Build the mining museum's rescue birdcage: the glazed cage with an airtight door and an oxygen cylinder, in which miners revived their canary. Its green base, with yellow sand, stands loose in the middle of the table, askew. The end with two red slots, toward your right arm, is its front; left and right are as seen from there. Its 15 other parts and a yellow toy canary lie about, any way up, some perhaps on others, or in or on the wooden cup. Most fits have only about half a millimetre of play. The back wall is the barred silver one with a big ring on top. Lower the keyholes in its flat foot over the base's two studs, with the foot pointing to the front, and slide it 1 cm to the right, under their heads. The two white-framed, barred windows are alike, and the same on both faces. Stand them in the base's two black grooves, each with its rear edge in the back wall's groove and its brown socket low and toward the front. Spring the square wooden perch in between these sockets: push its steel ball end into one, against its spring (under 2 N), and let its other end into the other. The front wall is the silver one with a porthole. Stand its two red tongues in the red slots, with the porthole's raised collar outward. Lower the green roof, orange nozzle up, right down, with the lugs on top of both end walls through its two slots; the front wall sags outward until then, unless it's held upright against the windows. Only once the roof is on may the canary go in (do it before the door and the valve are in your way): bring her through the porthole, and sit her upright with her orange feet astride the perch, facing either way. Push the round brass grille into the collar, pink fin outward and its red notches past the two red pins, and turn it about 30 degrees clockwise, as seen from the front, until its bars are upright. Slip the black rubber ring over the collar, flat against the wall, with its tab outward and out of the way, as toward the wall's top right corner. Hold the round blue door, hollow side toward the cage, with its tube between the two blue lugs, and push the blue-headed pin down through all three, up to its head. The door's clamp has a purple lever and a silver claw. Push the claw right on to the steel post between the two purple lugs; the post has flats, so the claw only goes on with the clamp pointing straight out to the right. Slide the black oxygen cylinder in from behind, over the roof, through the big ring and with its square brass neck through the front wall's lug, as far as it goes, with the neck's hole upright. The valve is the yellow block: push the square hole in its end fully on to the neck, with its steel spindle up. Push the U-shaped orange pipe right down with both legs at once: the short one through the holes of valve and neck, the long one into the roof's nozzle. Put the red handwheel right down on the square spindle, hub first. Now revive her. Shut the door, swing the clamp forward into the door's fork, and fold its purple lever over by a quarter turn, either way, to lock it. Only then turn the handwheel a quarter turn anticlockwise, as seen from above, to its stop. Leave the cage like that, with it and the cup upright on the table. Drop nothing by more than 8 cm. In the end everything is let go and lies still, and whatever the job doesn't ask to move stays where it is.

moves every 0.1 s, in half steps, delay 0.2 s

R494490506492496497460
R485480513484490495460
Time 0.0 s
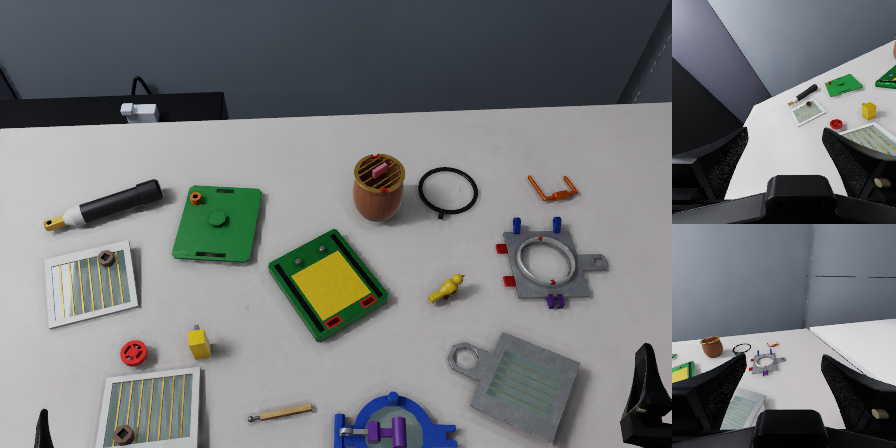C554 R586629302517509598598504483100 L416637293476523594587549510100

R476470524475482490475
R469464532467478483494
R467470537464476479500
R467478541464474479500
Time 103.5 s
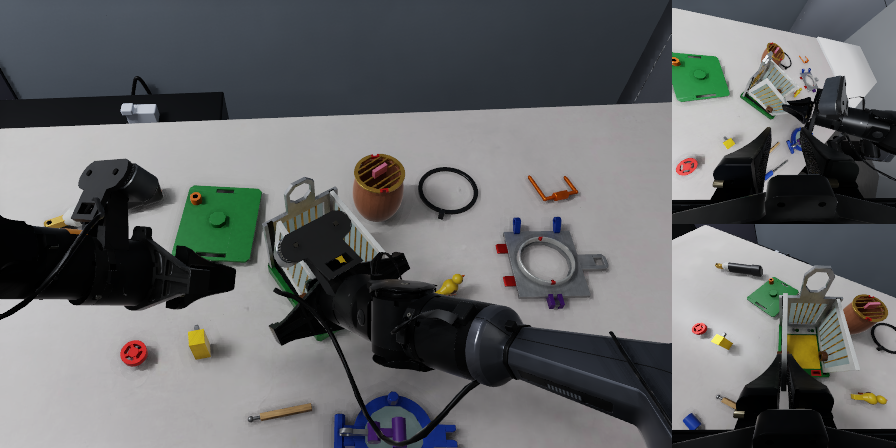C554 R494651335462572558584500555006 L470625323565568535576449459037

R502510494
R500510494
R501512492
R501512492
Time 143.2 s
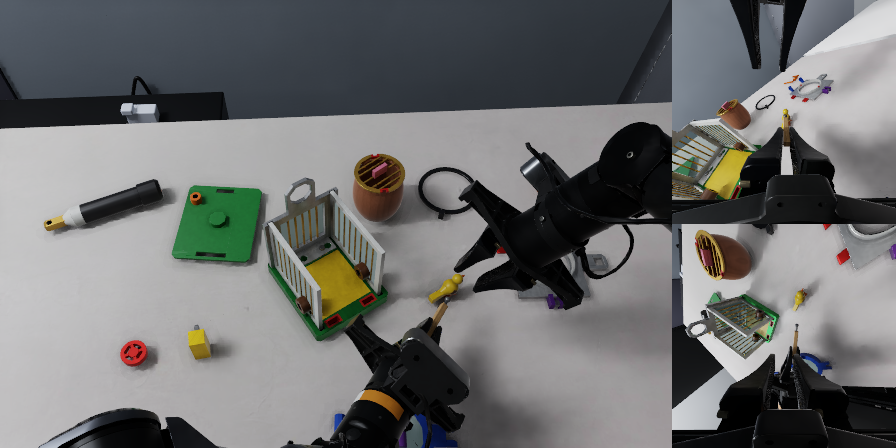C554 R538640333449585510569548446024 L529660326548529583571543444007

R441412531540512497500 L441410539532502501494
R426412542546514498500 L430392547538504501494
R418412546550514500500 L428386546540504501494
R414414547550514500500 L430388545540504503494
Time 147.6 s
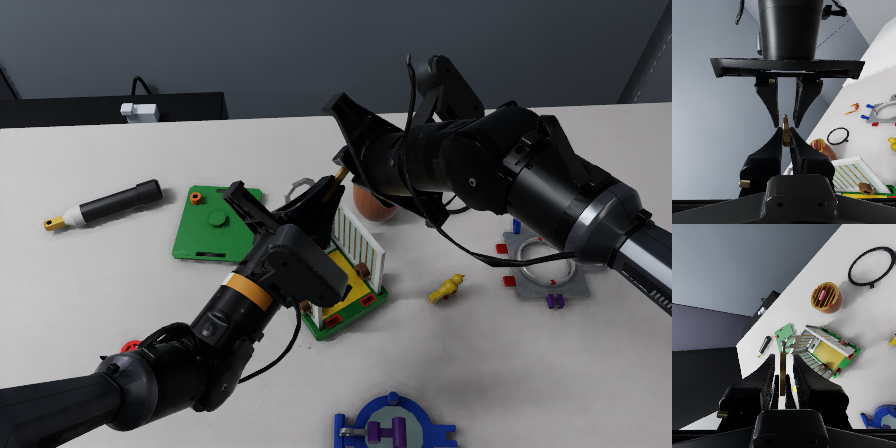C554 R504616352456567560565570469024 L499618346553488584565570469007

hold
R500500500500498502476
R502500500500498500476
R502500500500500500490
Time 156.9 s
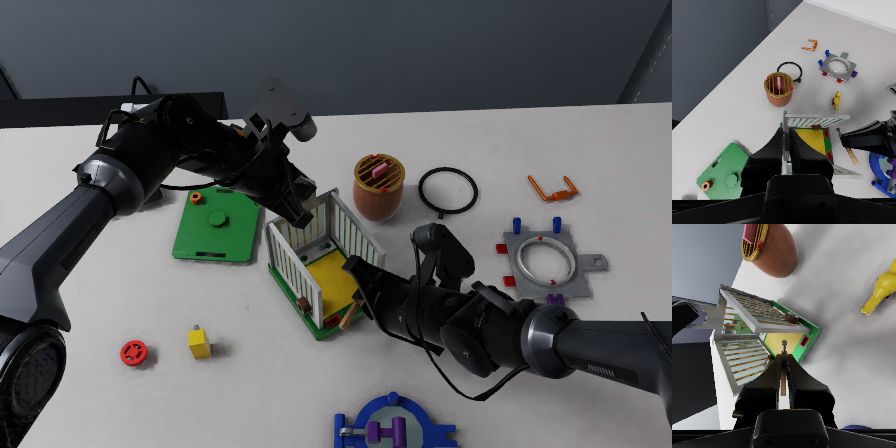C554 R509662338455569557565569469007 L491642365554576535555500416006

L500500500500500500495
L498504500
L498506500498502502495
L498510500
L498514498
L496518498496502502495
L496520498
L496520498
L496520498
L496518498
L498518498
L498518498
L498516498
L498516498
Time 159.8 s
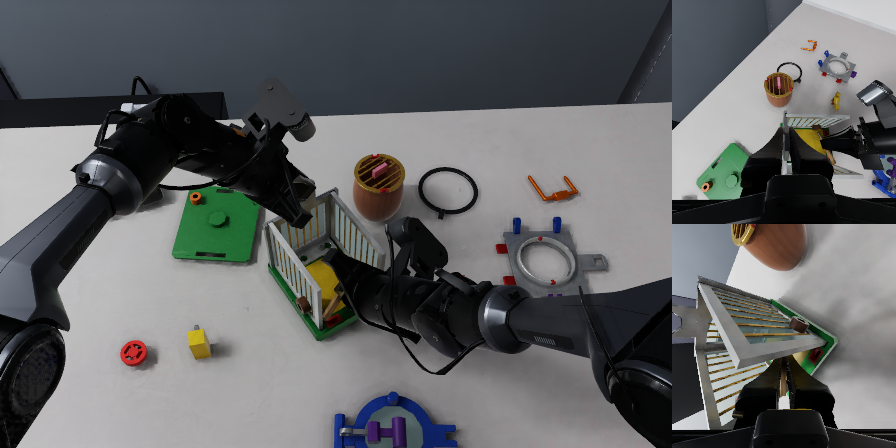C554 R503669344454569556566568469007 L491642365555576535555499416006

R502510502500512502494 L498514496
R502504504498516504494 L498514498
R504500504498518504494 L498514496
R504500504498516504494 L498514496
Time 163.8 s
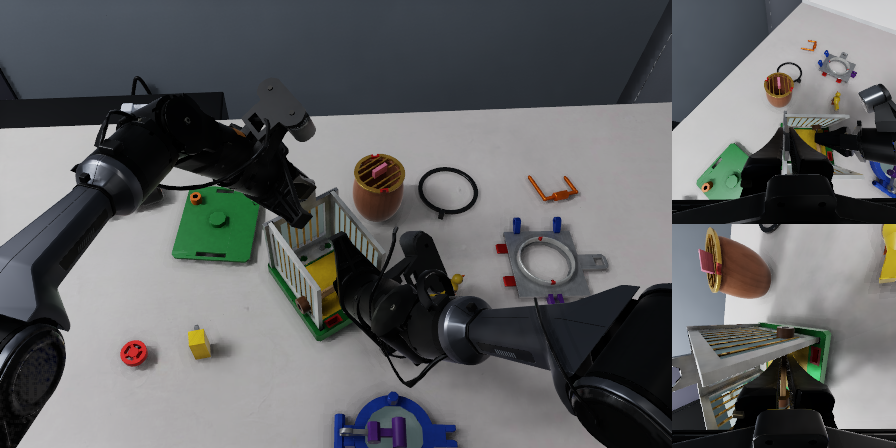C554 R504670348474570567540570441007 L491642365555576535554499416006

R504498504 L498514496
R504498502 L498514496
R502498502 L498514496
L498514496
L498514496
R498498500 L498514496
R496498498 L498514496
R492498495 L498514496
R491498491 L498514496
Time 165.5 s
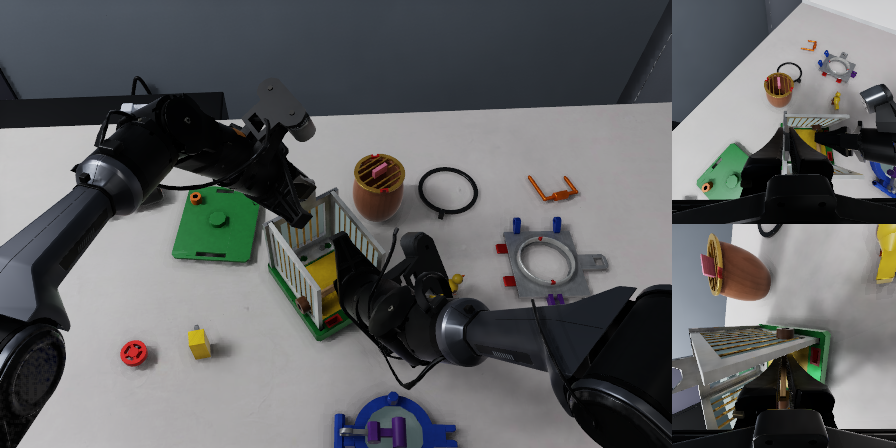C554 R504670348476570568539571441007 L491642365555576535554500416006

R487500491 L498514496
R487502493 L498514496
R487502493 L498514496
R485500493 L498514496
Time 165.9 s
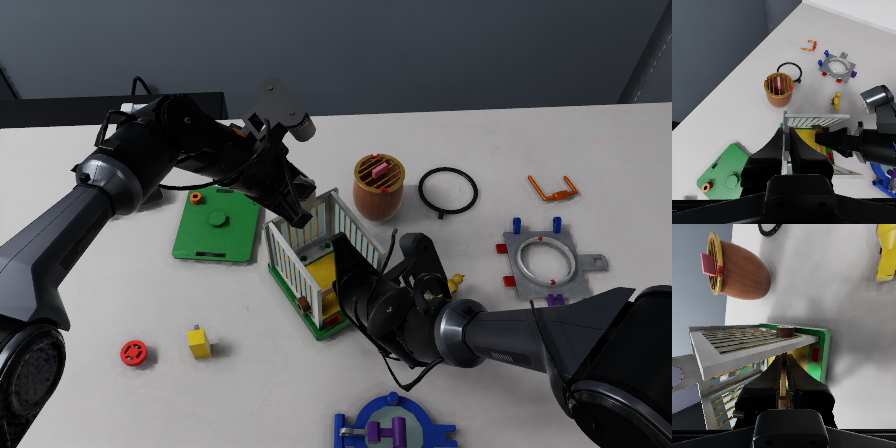C554 R504670348476570568539571441007 L491642365555576535554500416006

R485500493 L498514496
R487500493 L498514496
R487500493 L498514496
R487500493 L498514496
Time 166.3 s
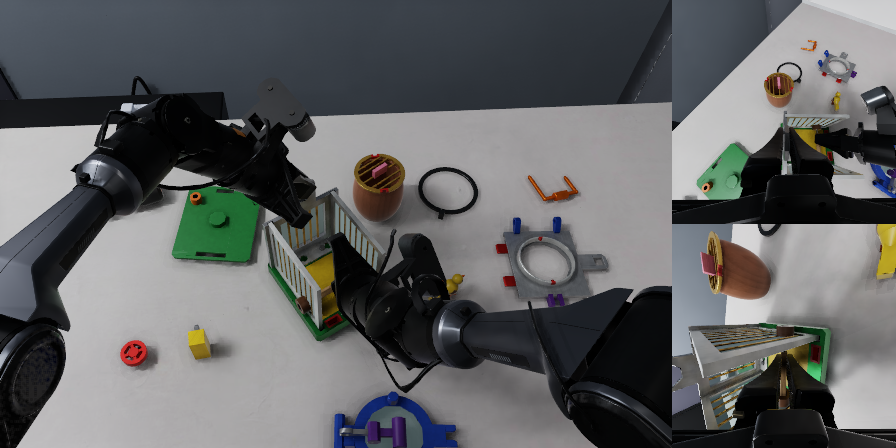C554 R503670348476570568539571441007 L491642365555576535554500416006

R489500493 L498514496
R490500495 L498514496
R490500495 L498514496
R490500495 L498514496
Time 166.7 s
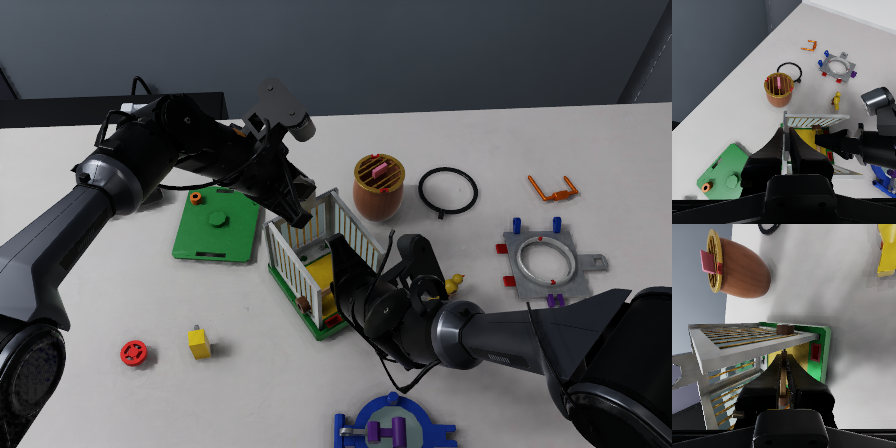C554 R503670348476570568539571441007 L491642365555576535554500416006

R492500495 L498514496
R494500498 L498514496
R494500498 L498514496
R496500498 L498514496
R496500498 L498514496
R496500498 L498514496
R496500498 L498514496
L498514496
L498512496
L498514496
L498514496
R498500502 L498514496
R498500504 L498514496
R498502506500498498494 L498514496
R499502508 L498514496
R500502506 L500514496
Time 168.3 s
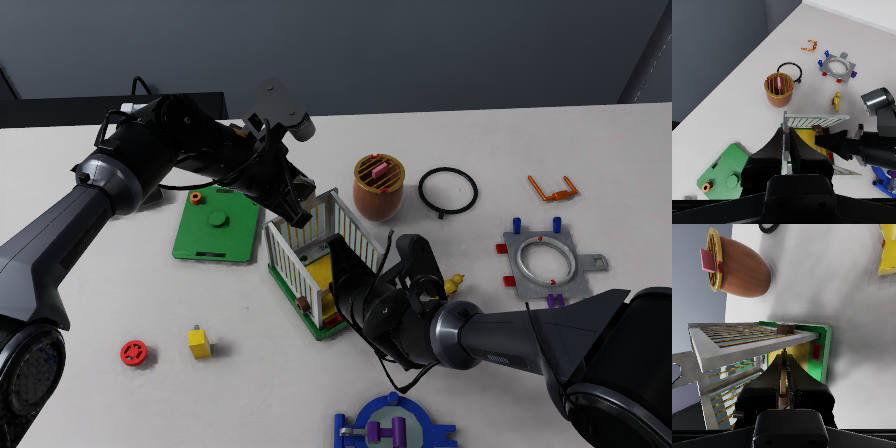C554 R503670348476570568539571441007 L491642365555576535555500416006

R502502504 L500512494
R502502504 L500512494
R502502504 L502512494
R502502504 L502512494
R500502504 L502512494
R500502504 L502512494
L502512494
R502502504 L500506496
R502502504 L502500498498500500495
R502502504 L502496500500500498495
L500490502504498498495
L502492502
L502492500
L502492500
L502492500
L502492500
L502492500
L502492500
L502492500
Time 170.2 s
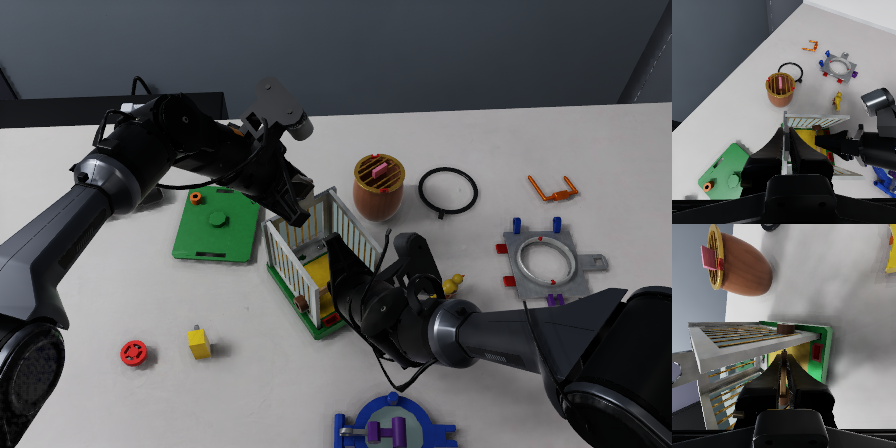C554 R502670348476569568540571442007 L491642365555575536555500416006

R502502502500498500515 L502492500502500498520
R502502502500498500515 L502492500502500498520
R502502502498498500510 L502490502502498498514
R510506501 L504478506
R512508499 L504476506504498496500
R514506501 L504476506504498496500
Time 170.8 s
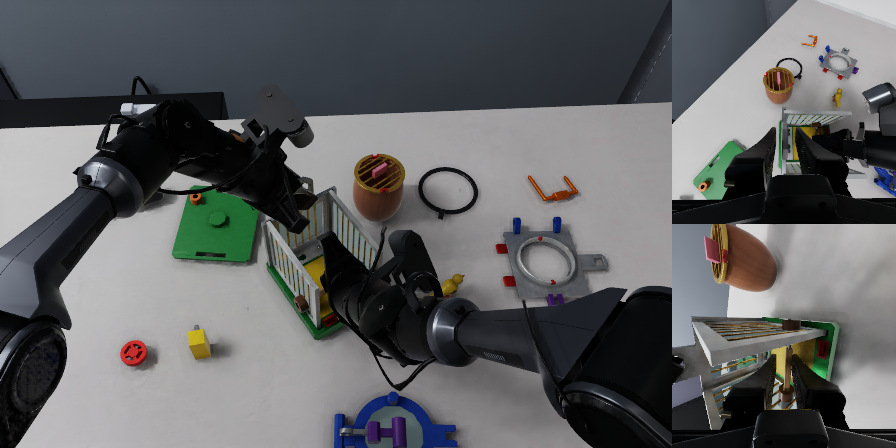C554 R500669348473569567541571443020 L490644365555577534554499416024

R512506501 L504478506
R513496491 L494470500
R514488479500504498500 L485464493
R521468460 L471454482
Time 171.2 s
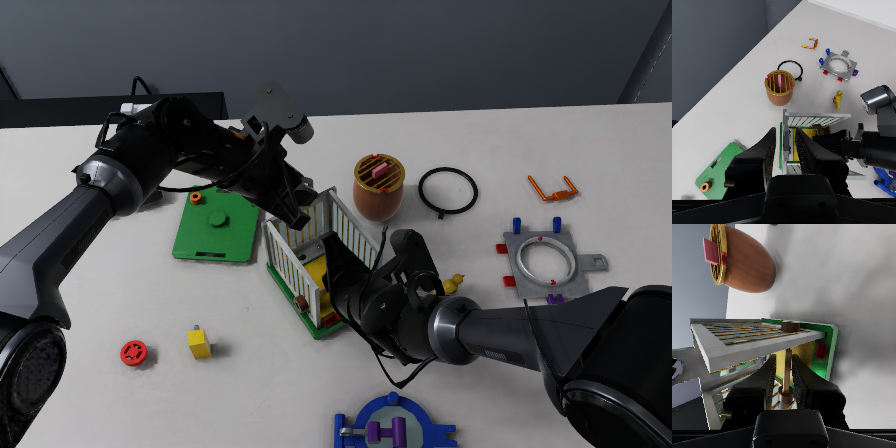C554 R501670348474570567541571442020 L491643365555576535555499416025

R526446446 L460450473
R543450441502496496500 L466470477
R555464442503494492500 L477492482
R565478443503492490500 L487510489494502504500
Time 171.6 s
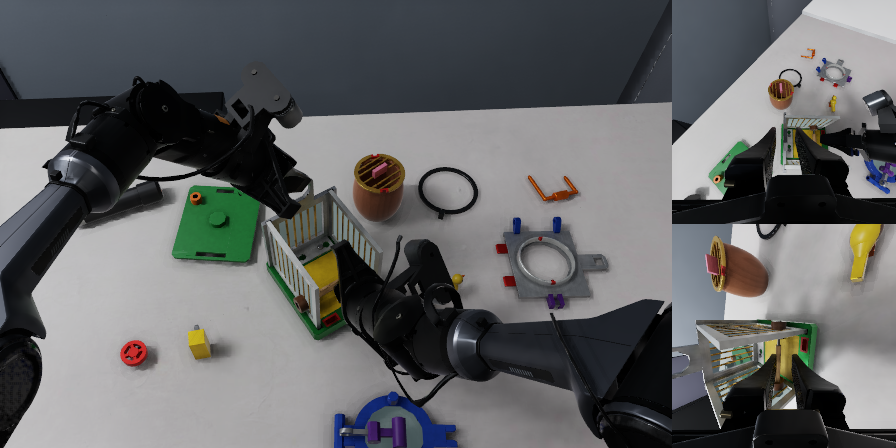C554 R505666342476571566541569441020 L488633364556573538555501417025

R543484461502494494500 L493516489494502504500
R550484474507494493500 L493514489494502504500
R562484481509494491500 L493514491496502504500
R578486480511494487500 L493512493
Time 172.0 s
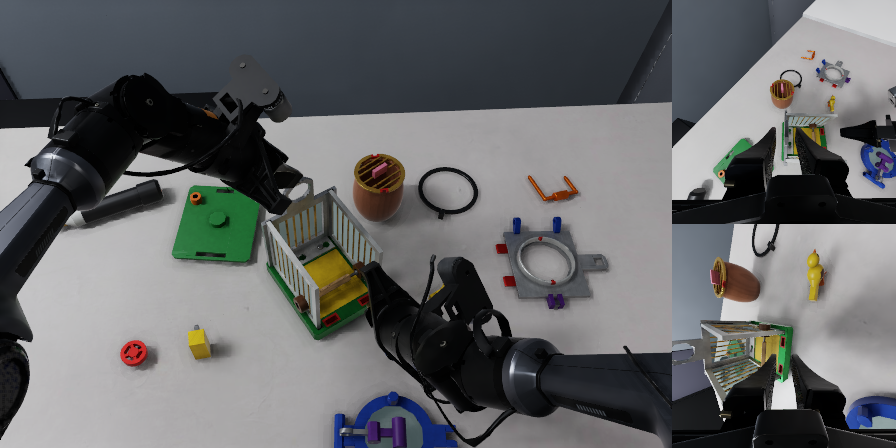C554 R515664333477572565546567442020 L486632363556573538555501417025

R559486489511496491500 L494508496
R560482501515496487500 L496504498
R569476512519496483500
R583474517524496480500
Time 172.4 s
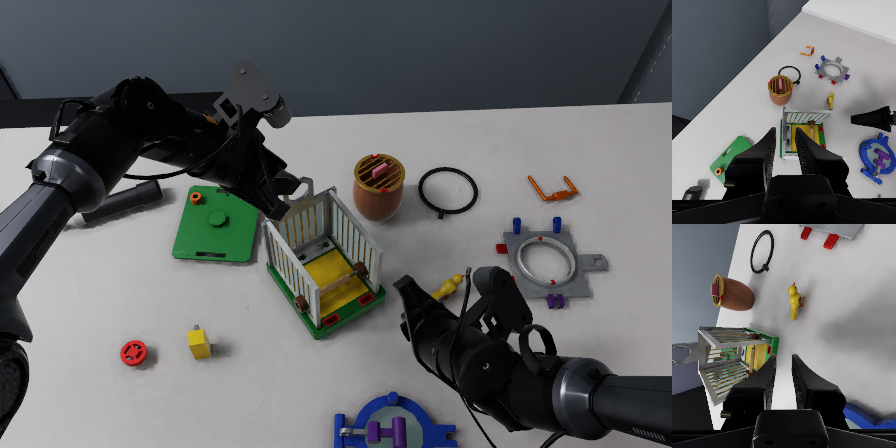C554 R526663329479572566552565445020 L486634362556575536555500417025

R561478515519498485500
R558472525521496486500
R561466535526494482500
R565464537528494480500
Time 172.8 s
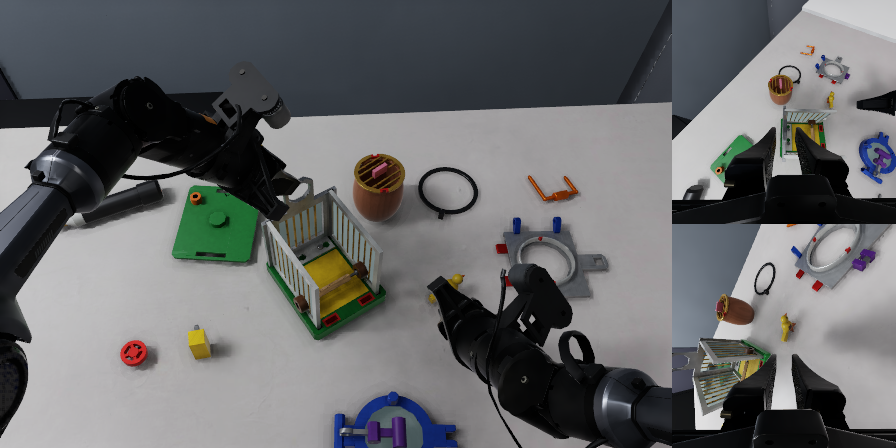C554 R537662331485568572560564452020 L485634362555575536555500417025

R561458545532492478500
R558452551534490477500
R545456544530490480500
R542454548530488478500
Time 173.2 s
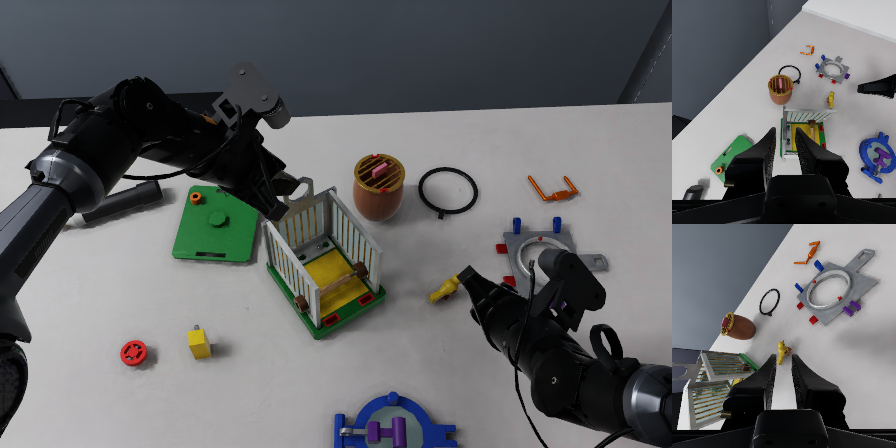C554 R548658337490560579568562461020 L485634362555575536555500416025

R542452553532484474500
R531460543526486480500
R524462548526482478500
R524460554526478474500
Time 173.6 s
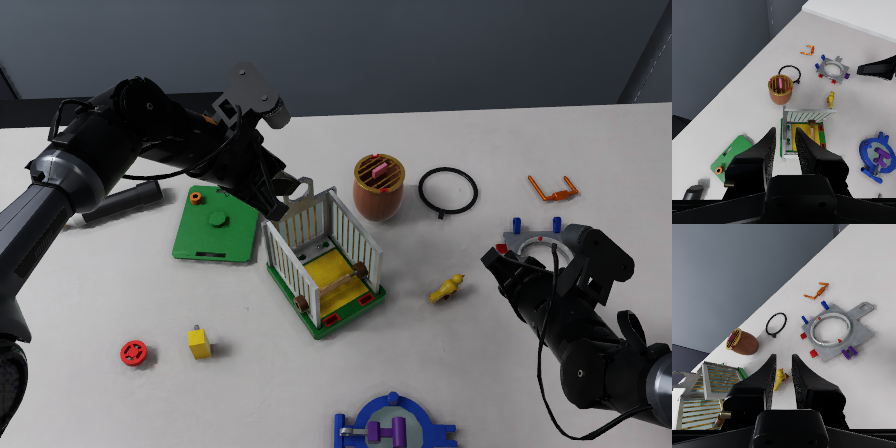C554 R556653344492551586577558473020 L485634362555575536555500416025

R525458562530472470500
R521458564530468470500
R517468558526464470500
R514474551524462470500
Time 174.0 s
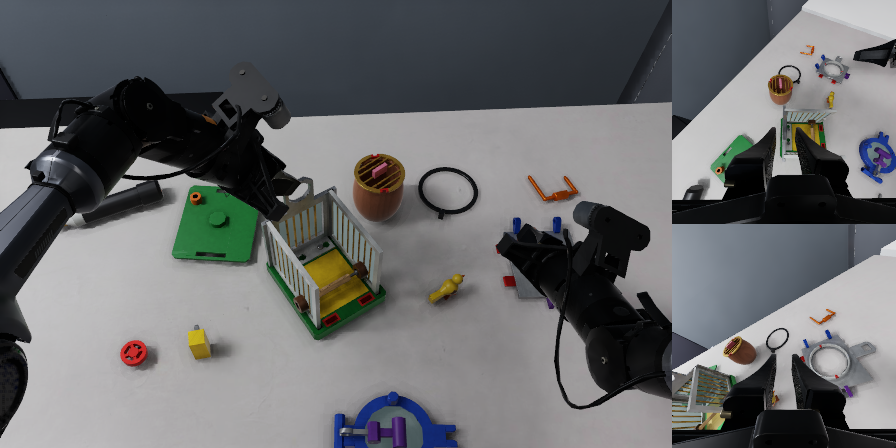C554 R562648353488541591588546491020 L485634362555575536555500416025

R511484543520460470500
R509492537518458471500
R510504527514456473500
R511512519510456475500
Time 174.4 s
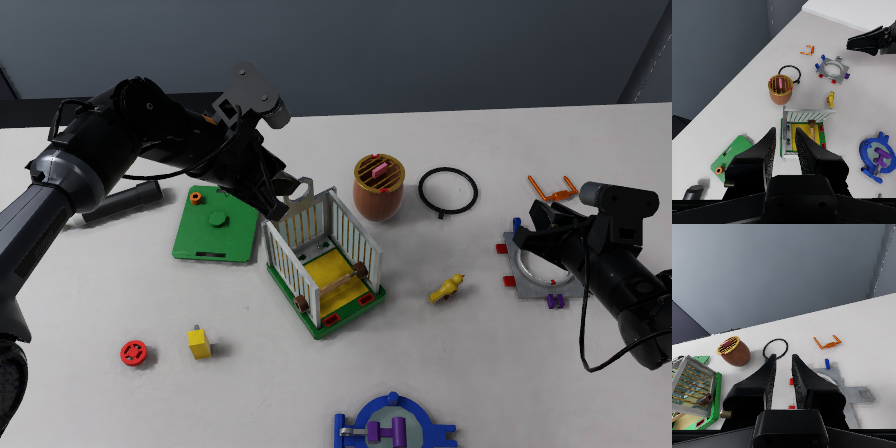C554 R567646361477534591595530513020 L485634362555575536555500416025

R511522507506454474500
R512528501504454476500
R515538489500452476500
R518544481498452478500
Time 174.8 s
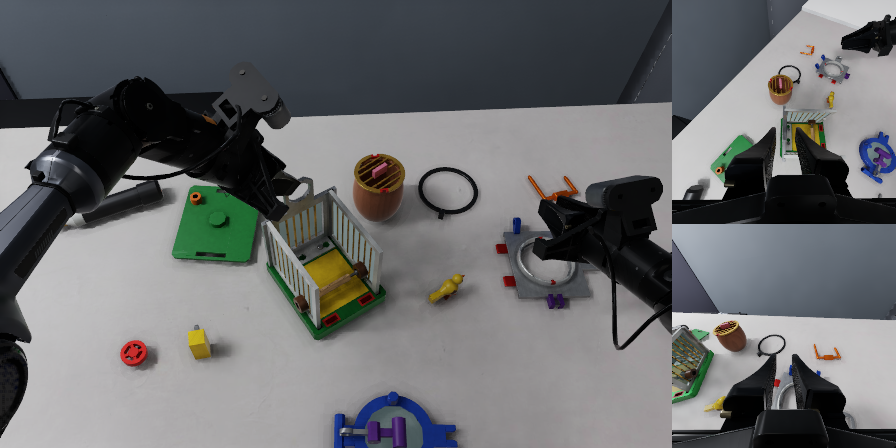C554 R571650364462536585592514536020 L485634362555575536555500416025

R518544475497456482500
R514538475497464486500
R510530477497470490500
R508522481497476492500
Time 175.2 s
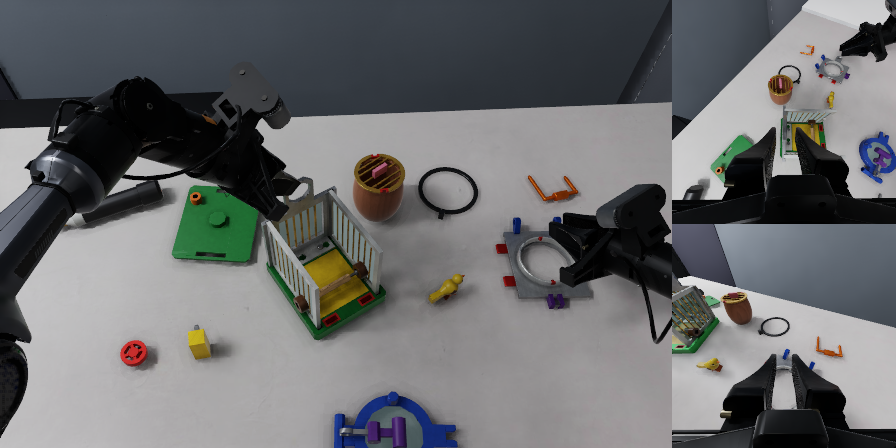C554 R576658361447543573582504557020 L485634362555575536555500416025

R505516484498480494500
R503512486498484496500
R501510488498486498500
R501508490498488500500
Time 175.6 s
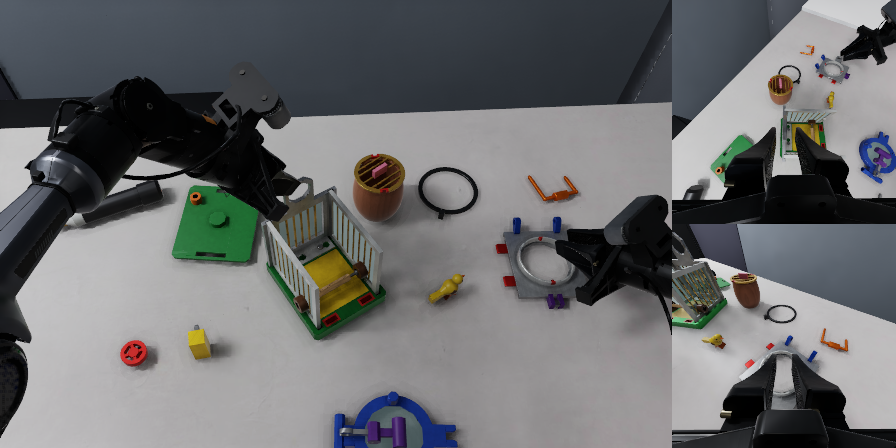C554 R578663358442548566575500566020 L485634362555575536555500416025

R501506490500490500500
R503506490500490500500
R501504492500490500500
R498500496500492500500
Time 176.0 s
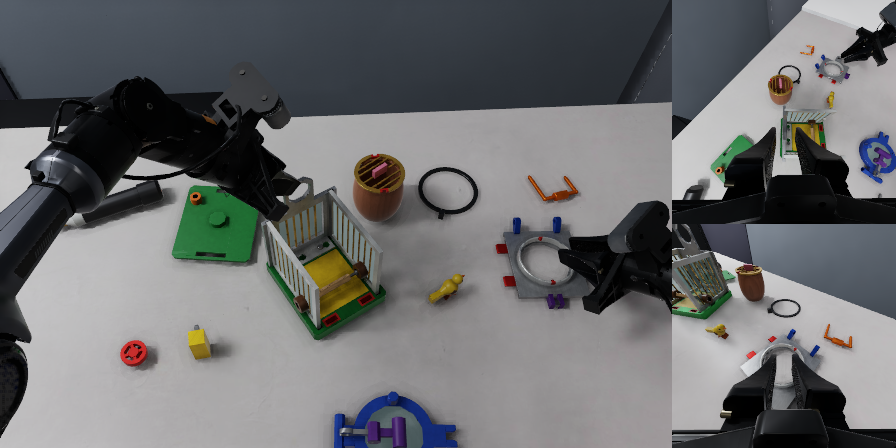C554 R579665357440550562572500570020 L485634362555575536555500416025

R494496498
R494496500
R494494500
R494494500
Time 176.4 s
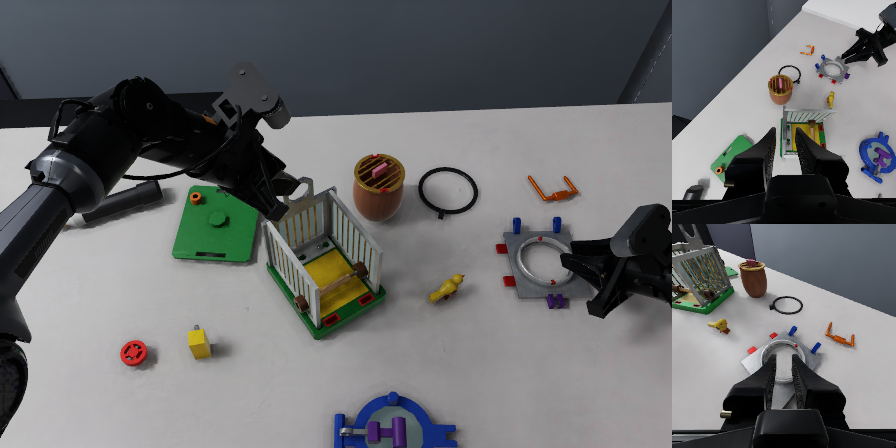C554 R580666356439551560570500572020 L485634362555575536555500416025

R496496500
R496496502
R498498502
hold
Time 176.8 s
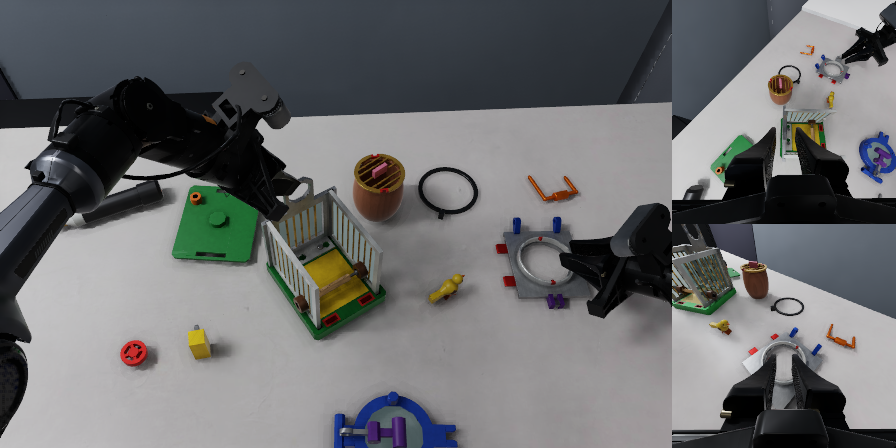C554 R579665356438550560569499573020 L485634362555575536555500416025

hold
hold
R498500500500500500540
R498500500500500500540
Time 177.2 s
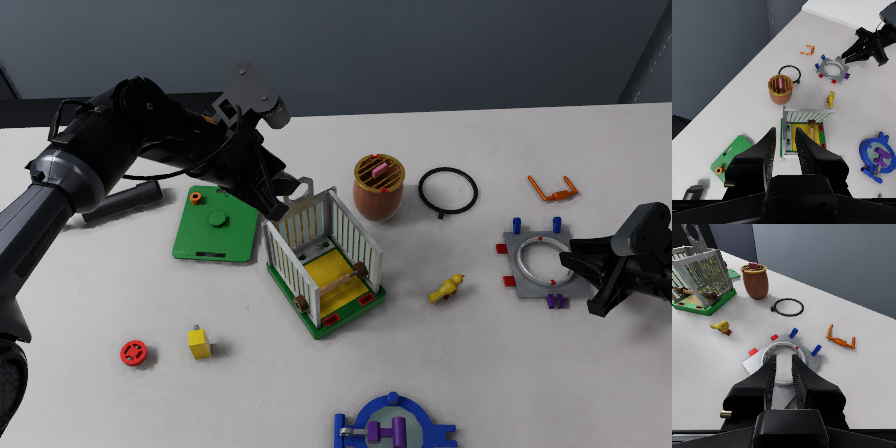C554 R579665356437550560569500572020 L485634362555575536555500416025

R498500500500500500540
R500500500500500500540
R500500500500500500529
R498500500500500500512
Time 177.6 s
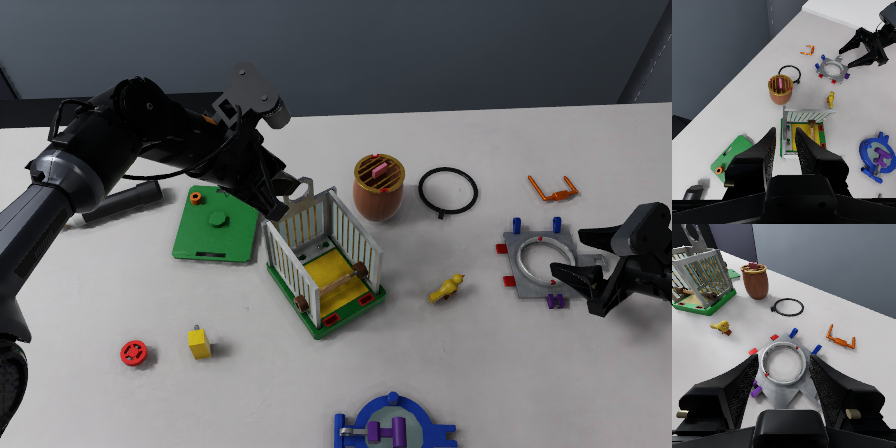C554 R579665356437550560569500572076 L485634362555575536555500416025

hold
hold
hold
hold
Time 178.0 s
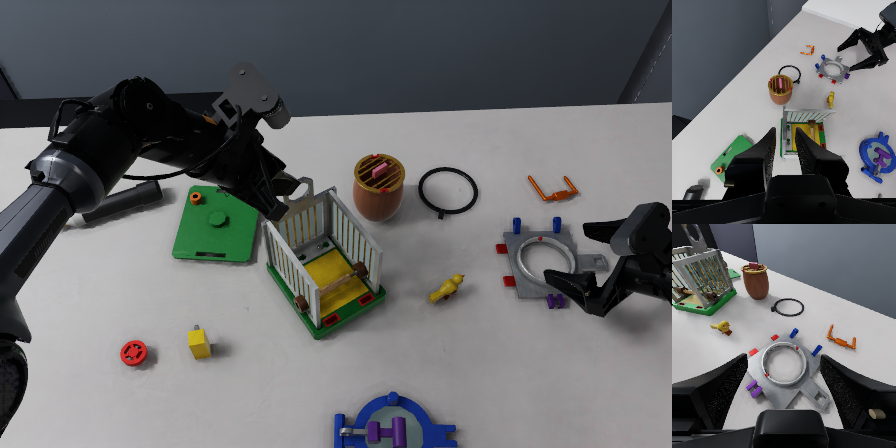C554 R579665356437550559569500573096 L485634362555575536555500416025

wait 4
R496510506
R491518511498502502500
R487526517496502504500
R488528519
R492526519
R499520518
R501516516
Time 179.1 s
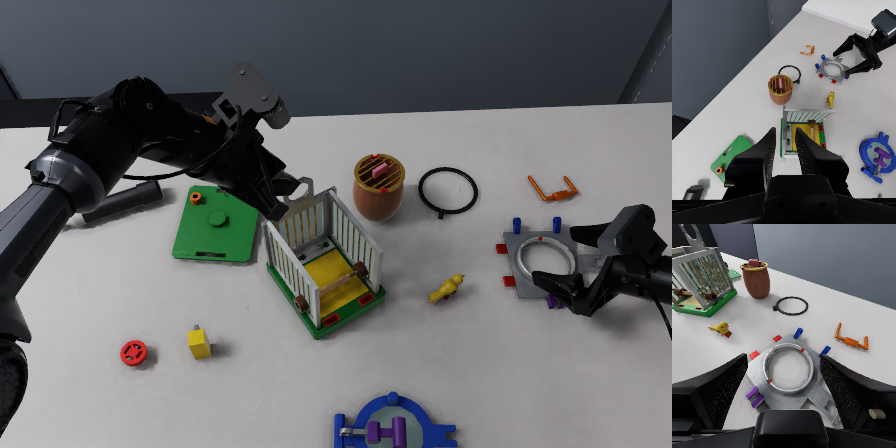C554 R576669357435550558568504573096 L485634362555575536555500416025

R501516514
R499516514
R501516512
R501514512
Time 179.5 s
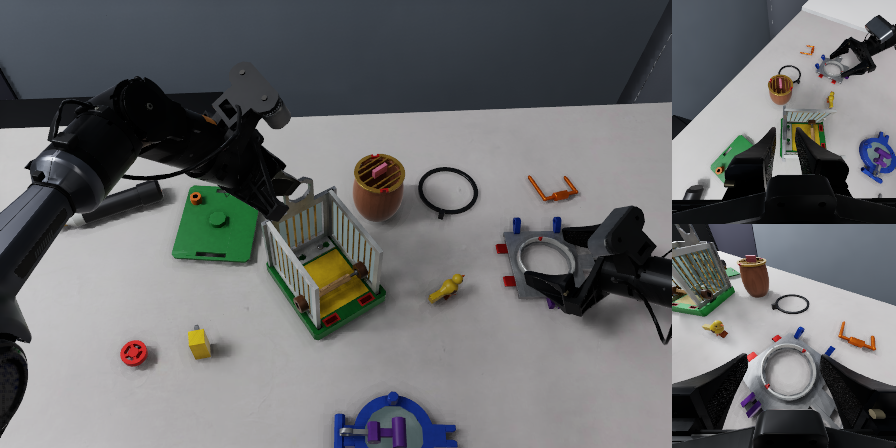C554 R574672359436550558569504573096 L485634362555575536555500416025

R503512512
R503510510
R505506508
R506504506
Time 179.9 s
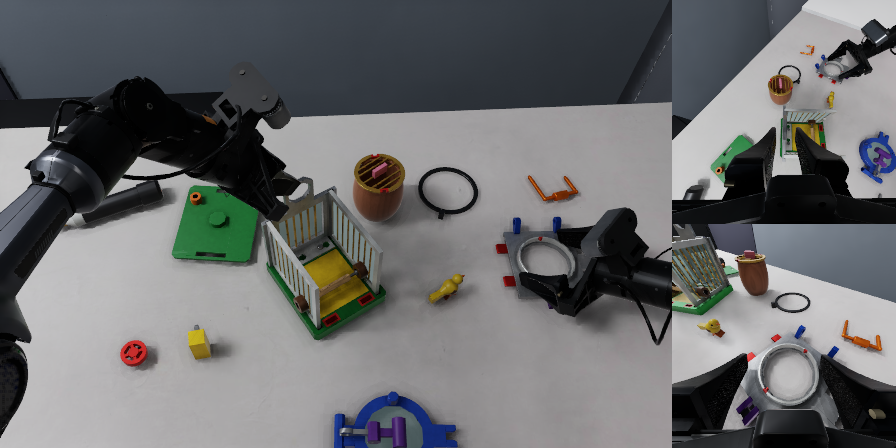C554 R573674360436550558569504573096 L485634362555575536555500416025

R507504507
R507502507
R508504505
R506502504
R504502502
hold
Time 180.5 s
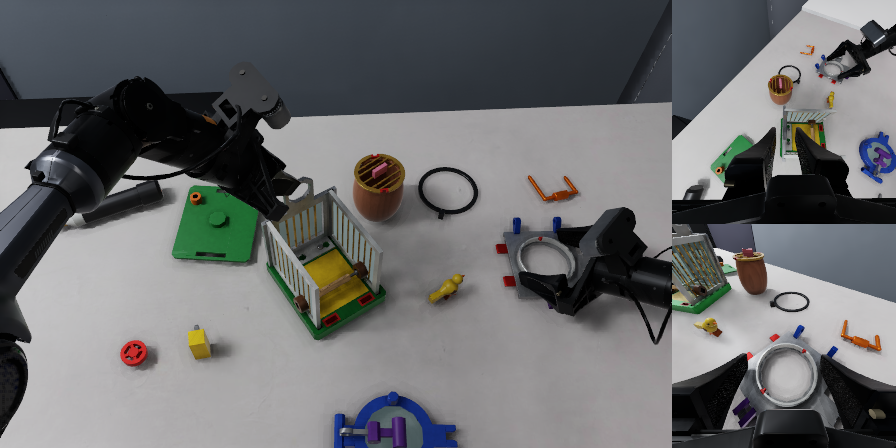C554 R574674360436550558569503572096 L485634362555575536555500416025

hold
hold
R500500500500500502460
R500500500500500502460
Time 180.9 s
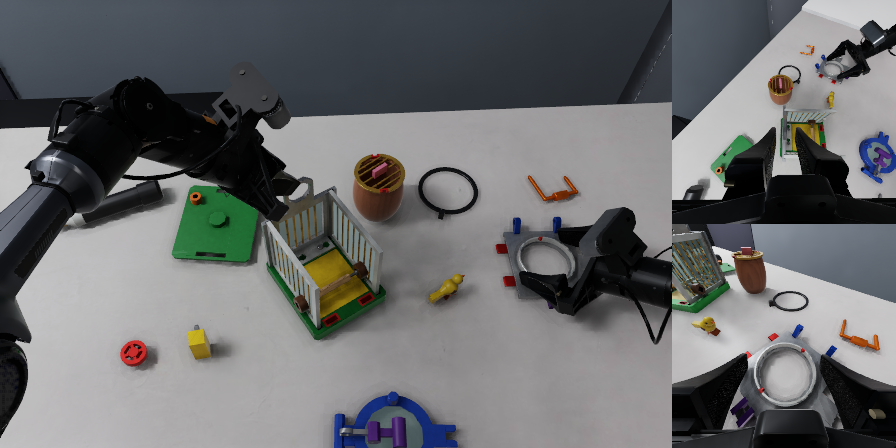C554 R574674361437550559569503572096 L485634362555575536555500416025

R500500500500500502460
R500500500500500502460
R500500500500500502460
R500498500500500502460
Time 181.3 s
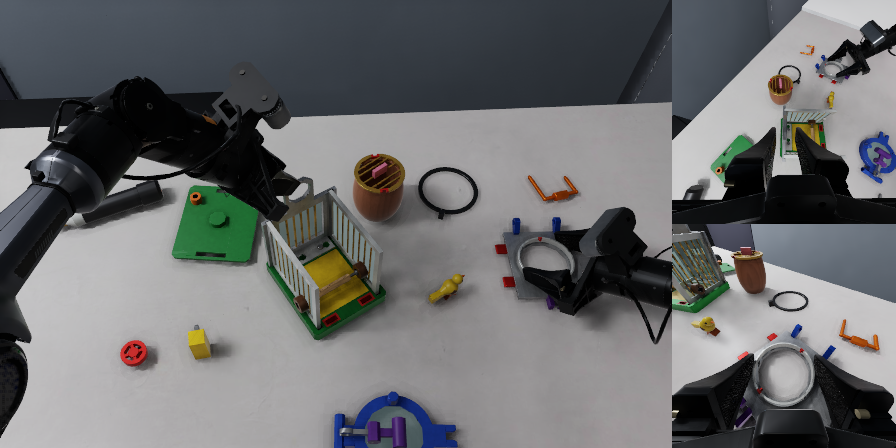C554 R574674361437550559569503572079 L485634362555575536555500416025

R500500500
R500502500
R500492500
R502484498
R498462498504498498490
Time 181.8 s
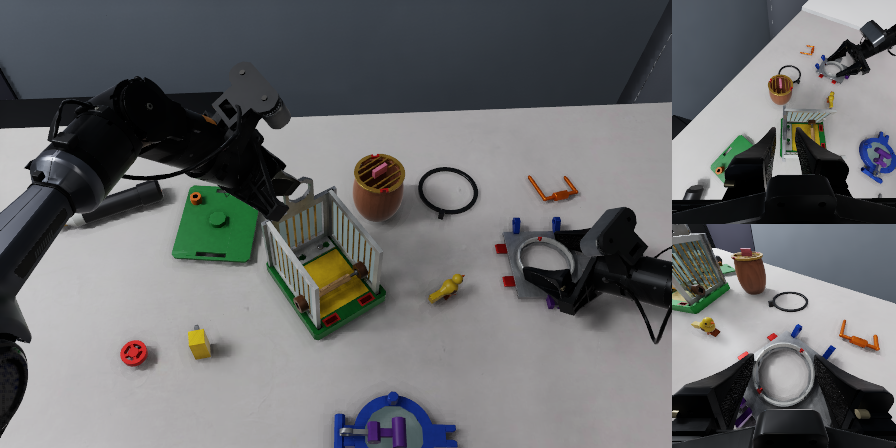C554 R574674361436550559569503572079 L485634362555575536555500416025

R492442495506496496490
R479428488519486491490
R463426481527478486490
R452430476533470483490
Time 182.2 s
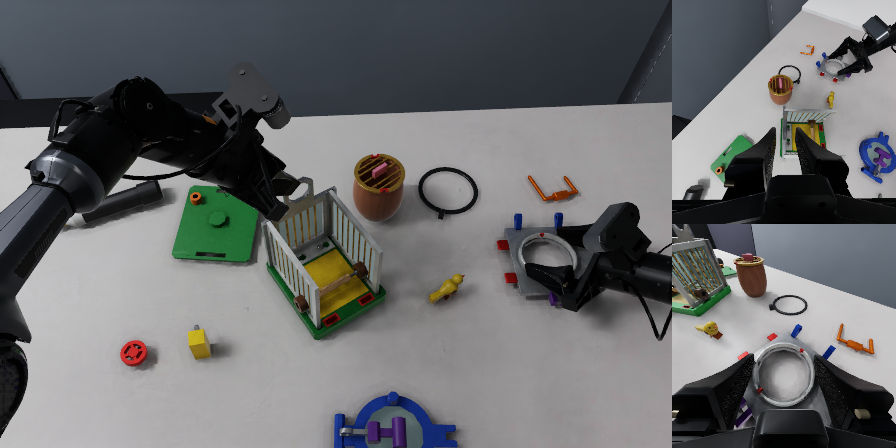C554 R574671361436550559569501573079 L485634362555575536555500416025

R444430475538466481490
R442432473540464481490
R442434473540464481490
R444438471540466481490
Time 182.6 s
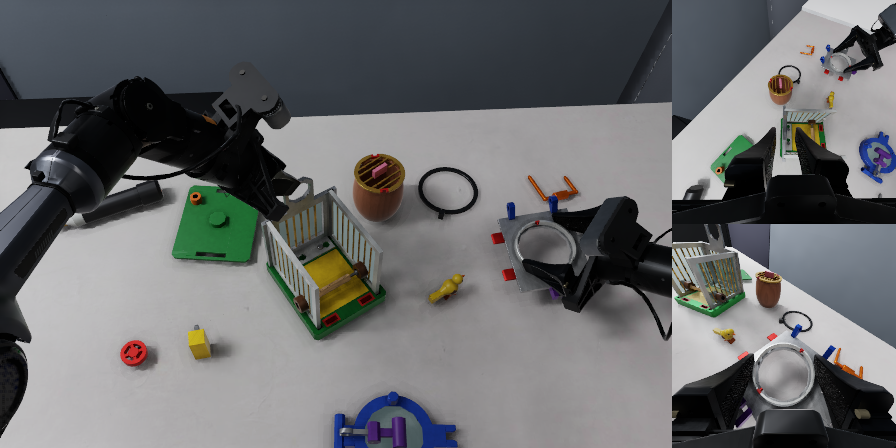C554 R569662358433547558558484580079 L485634362555575536555500416025

R444442471541466483490
R444446471541466483490
R444446471542466481490
R444448471540466481490
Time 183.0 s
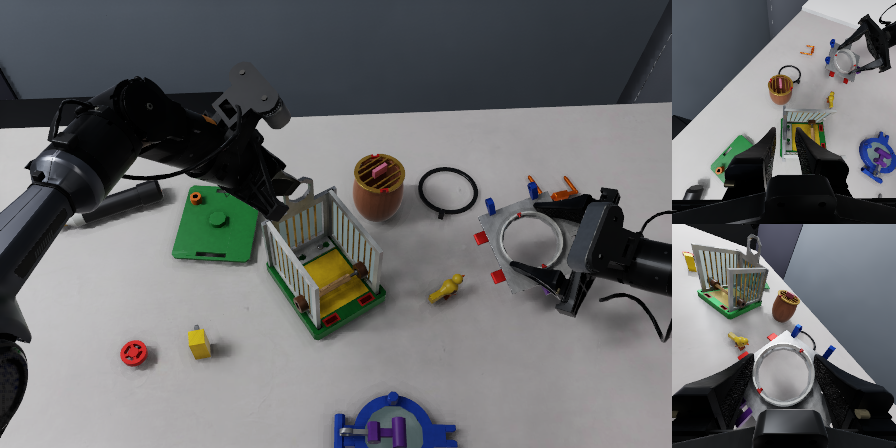C554 R561655355428543555541462583079 L485634362555575536555500416025

R444452471540466481490
R444458469539466483490
R444460469539466483490
R444462469539466483490
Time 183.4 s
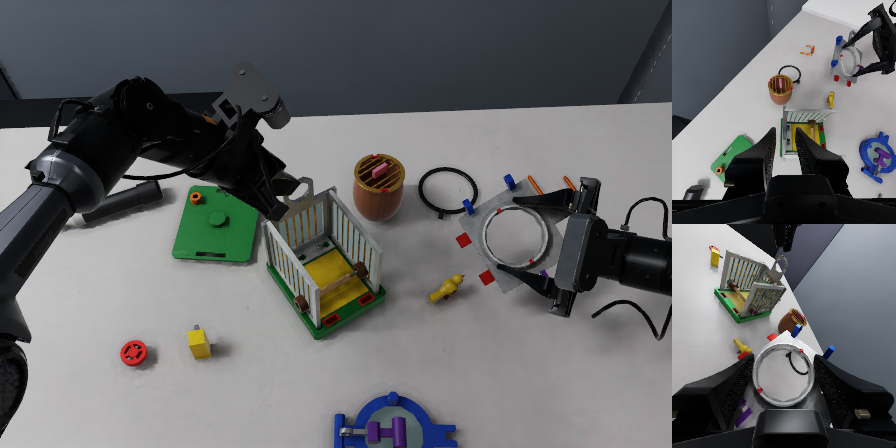C554 R554649352424540551522443579079 L485634362555575536555500416025

R444464469542466481490
R446468468542466481490
R446470468539466483490
R446474468539466483490
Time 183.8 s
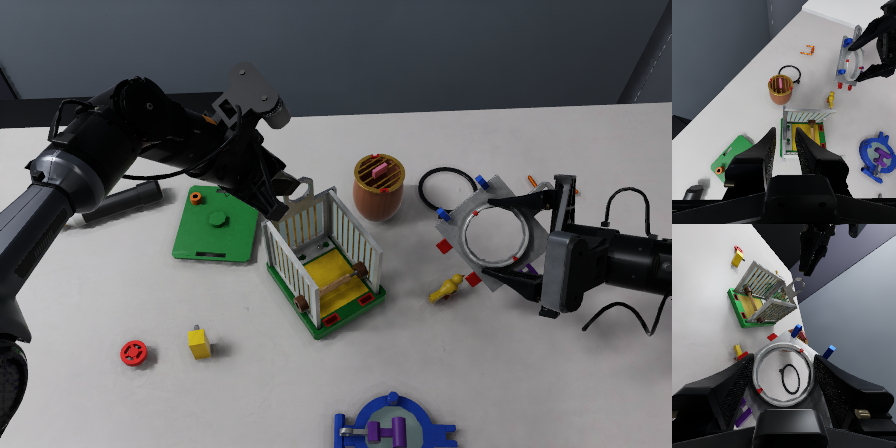C554 R547645349419539545503427568079 L485634362555575536555500416025

R446476468539466483490
R446480468541466483490
R446482468539466483490
R448486468540468481490
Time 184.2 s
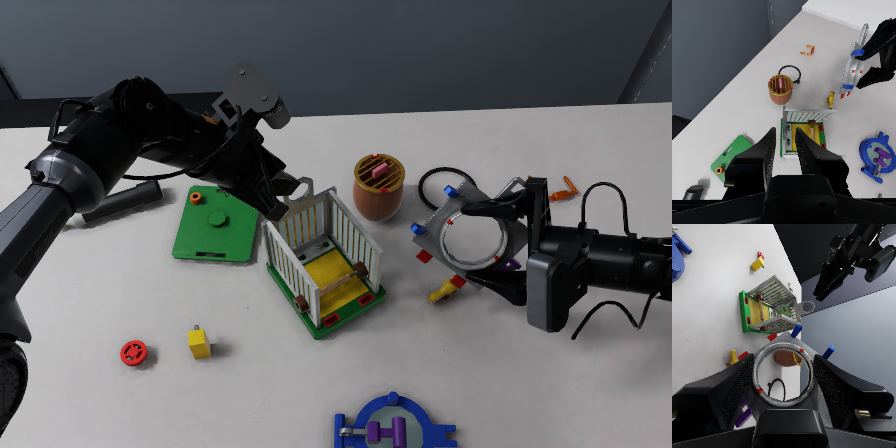C554 R539644346416539538484416551079 L485634362555575536555500416025

R448488468540468481490
R452494470540468481490
R452498470540468481490
R454502472542470481490
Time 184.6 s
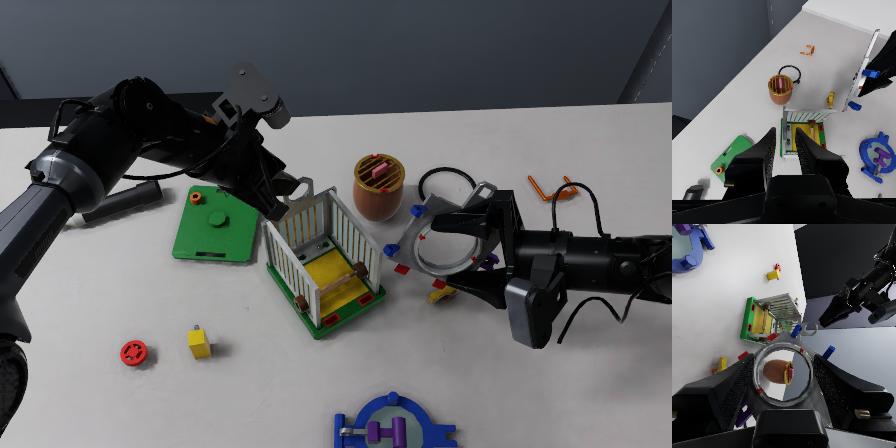C554 R531643342414540531469410530079 L485634362555575536555500416025

R454506474542470481490
R454510474540470481490
R454512474538470481490
R454518476538472481490
